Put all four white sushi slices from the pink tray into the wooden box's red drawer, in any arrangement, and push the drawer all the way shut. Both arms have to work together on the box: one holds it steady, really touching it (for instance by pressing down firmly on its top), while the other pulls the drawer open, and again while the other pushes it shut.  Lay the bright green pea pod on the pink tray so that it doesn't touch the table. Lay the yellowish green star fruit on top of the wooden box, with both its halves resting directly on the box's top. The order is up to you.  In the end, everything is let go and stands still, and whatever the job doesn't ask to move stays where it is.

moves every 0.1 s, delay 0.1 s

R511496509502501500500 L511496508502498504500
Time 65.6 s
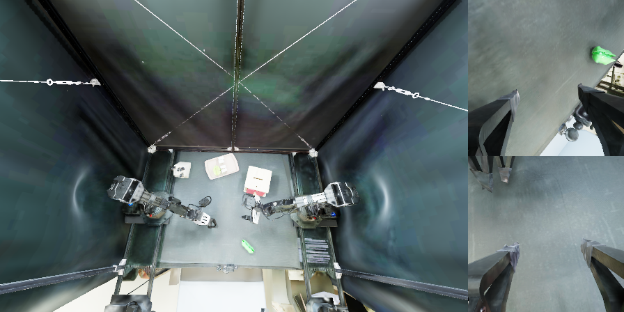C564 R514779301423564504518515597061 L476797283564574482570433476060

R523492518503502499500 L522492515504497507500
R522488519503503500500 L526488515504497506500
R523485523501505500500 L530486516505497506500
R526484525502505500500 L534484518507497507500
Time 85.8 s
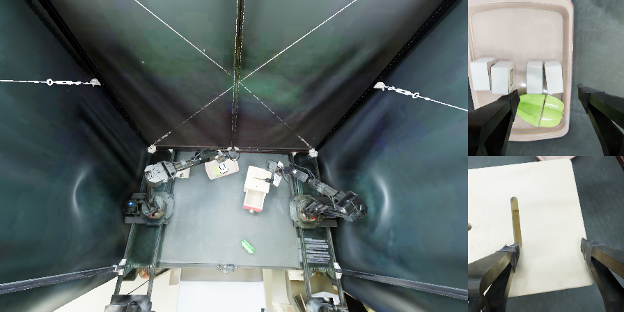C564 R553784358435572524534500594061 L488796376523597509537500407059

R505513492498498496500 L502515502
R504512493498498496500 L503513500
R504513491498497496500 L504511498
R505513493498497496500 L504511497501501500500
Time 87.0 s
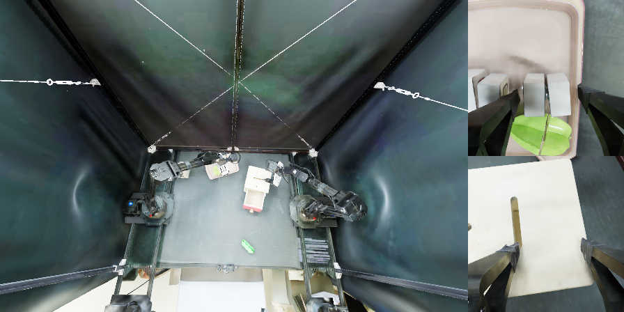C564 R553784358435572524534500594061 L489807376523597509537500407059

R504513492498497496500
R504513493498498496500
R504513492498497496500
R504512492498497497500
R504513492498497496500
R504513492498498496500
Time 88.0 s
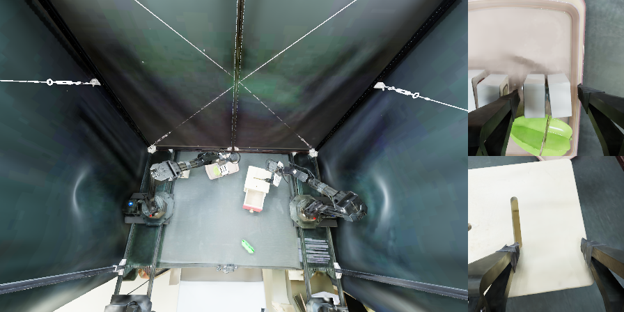C564 R553784358435572524534500594061 L489807376523597509537500407058

R504513492498497496500 L500500500500499500488
R505513493498498496500 L500500500500500500488
R504513492498498496500 L500499500500500500488
R504513492498497496500 L500499500500499500488
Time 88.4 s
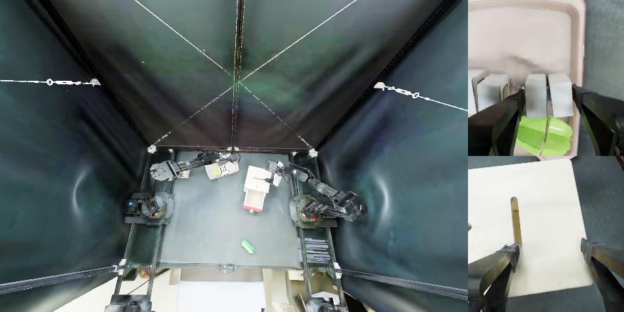C564 R553784358435572524534500594061 L489807376523597509537500407046

R504513493498497496500 L501499500500500500494
R504512492498497497500 L500499500500500500494
R504513492498497496500 L501484499500499500494
R504513492498497496500 L500468500500498500504
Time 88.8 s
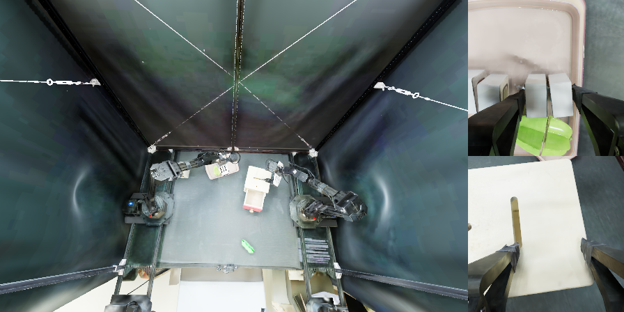C564 R553784358435572524534499594061 L489807376522597509537500407046

R504513492498497496500 L510457491500492497500
R504513493498498496500 L520449484500486494500
R505513492497498496500 L528452472500483493500
R505513492498497496500 L533454464501483492500
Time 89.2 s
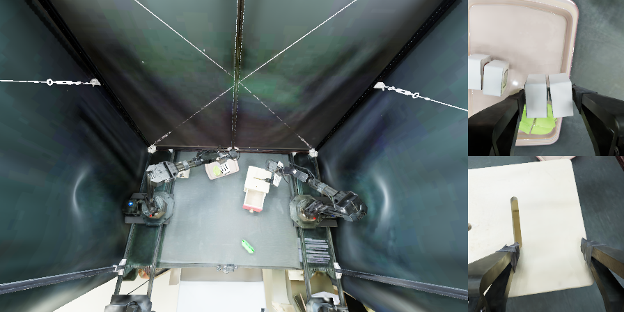C564 R553784358435572524534500594061 L492794372523597510554496416046

R504513493498497496500 L533460463502486493500
R504513492498497496500 L529466467502489494500
R504513492498497496500 L528468471502490494500
R504513492498497496500 L527470471502490494500
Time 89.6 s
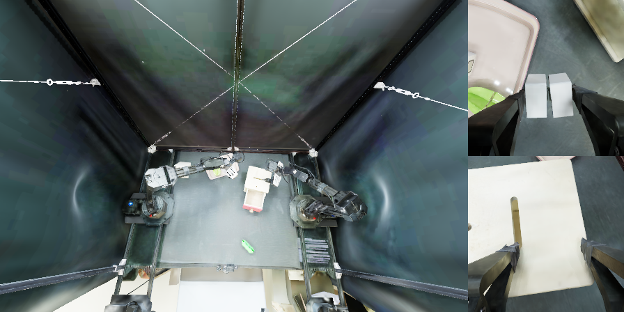C564 R553784358435572524534500594061 L500786361525596515567494426046

R505513493498498496500 L527471469502491494500
R504513493498498496500 L527473469503492494500
R504513492498498496500 L528477467503492495500
R505513493498497496500 L529480468502491495500
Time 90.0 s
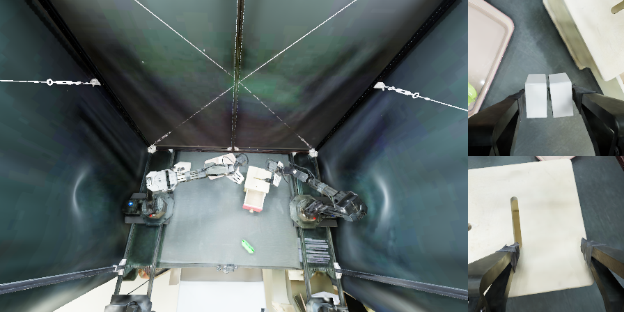C564 R553784358435572524534500594061 L508778351528594520576491436046

R504512493498497496500 L528484467502490496500
R504512493498498497500 L528487467502489495500
R504513492498497496500 L529489467502488495500
R504513492498497496500 L527491470502489496500
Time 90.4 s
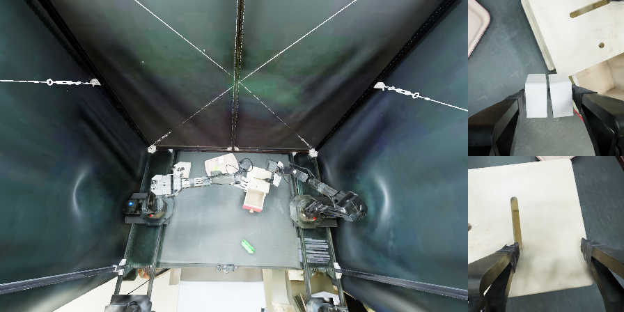C564 R553784358435572524534500594061 L517774340529592525585487448046

R504512492498497497500 L528493470501488495500
R504512493498498497500 L530495471501486494500
R504512493498498496500 L523497477501490495500
R504513492498497496500 L524503478501489494500
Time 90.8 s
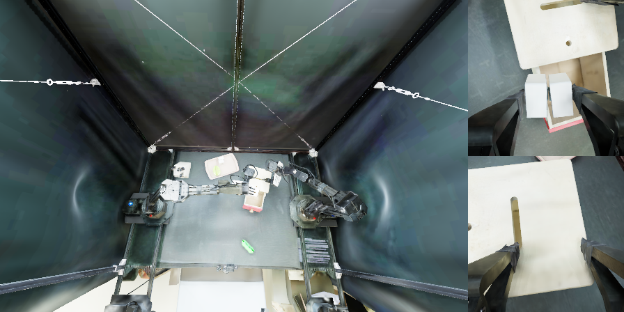C564 R553784358435572524534500594061 L526773330529591530592483464046

R505513493498498496500 L528508479501485493500
R504513492498498497500 L524520488501489495500
R504513492498497496500 L518526494501495497500
R505513492498498496500 L515529502501499498500
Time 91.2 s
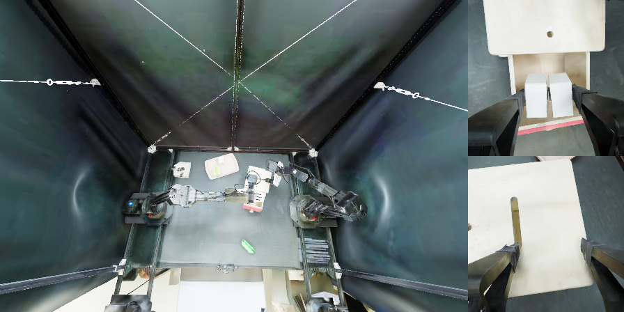C564 R553784358435572524534500594061 L535781324528589535595478478046

R505513492498498496500 L513526506
R505513492498498496500 L510516505
R505513492498497496500 L508512510
R505513492498497496500 L508509512
